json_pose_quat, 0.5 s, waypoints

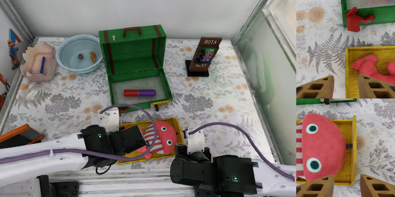R 129 -161 114, 64 12 -75, 14 -99 -4, 29. L 186 84 103, 57 6 -82, 10 -100 0, 27. Camera -5 1 702, 48 -7 -88, -4 -100 6
{"right": {"position": [0.129, -0.161, 0.114], "rotation": [0.044, -0.935, -0.061, -0.348], "gripper": 0.029}, "left": {"position": [0.186, 0.084, 0.103], "rotation": [0.016, -0.953, -0.047, -0.298], "gripper": 0.027}}

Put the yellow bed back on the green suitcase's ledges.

{"right": {"position": [0.135, -0.174, 0.113], "rotation": [0.025, -0.923, -0.054, -0.379], "gripper": 0.028}}
